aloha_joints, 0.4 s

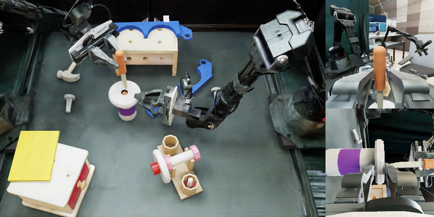R joints 7 31 41 -150 75 -98, 32 35 105, 36 93 1, 0 -1 100, 16. L joints 42 8 38 -94 87 137, 57 79 234, -69 -72 2, -72 69 -4, 20. Camera -500 -11 857, 55 -3 -84, -2 -100 2
[0.734, 0.134, 0.657, -1.637, 1.515, 2.396, 0.32, 0.117, 0.541, 0.708, -2.621, 1.311, -1.711, 0.25]

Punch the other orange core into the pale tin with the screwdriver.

[0.724, 0.146, 0.672, -1.636, 1.511, 2.404, 0.09, 0.117, 0.541, 0.708, -2.621, 1.311, -1.711, 0.00]
